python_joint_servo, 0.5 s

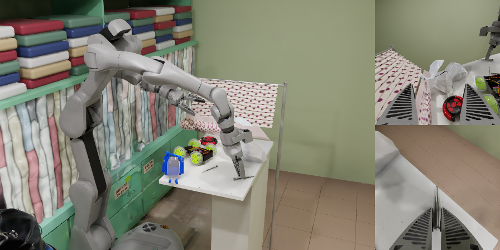R joints 42 -12 -132 -46 103 -43 18, 670 -113 25, 24 20 -95, 63 -78 0, 18. L joints 128 11 -10 -162 5 15 2, 347 255 202, 94 -2 -34, -13 -94 -30, 119. Camera 962 -1676 839, -31 89 -34, 94 33 0
right.servo_j([0.733, -0.217, -2.303, -0.800, 1.804, -0.747, 0.321])
right.gripper.move(0.018)
left.servo_j([2.242, 0.185, -0.169, -2.824, 0.089, 0.260, 0.028])
left.gripper.move(0.119)

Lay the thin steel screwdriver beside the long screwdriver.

right.servo_j([0.821, -0.299, -2.300, -0.970, 1.812, -0.753, 0.275])
right.gripper.move(0.020)
